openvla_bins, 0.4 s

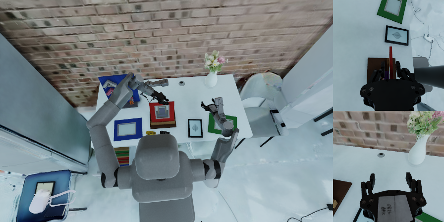R 283 -61 1165, -27 -67 69, 96 -27 12, 70. L 1 -63 1143, 73 41 55, 7 75 -65, 25. Camera 1220, -1 -47 -88

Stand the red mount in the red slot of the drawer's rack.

128 128 128 128 128 128 255 134 131 132 128 129 128 96
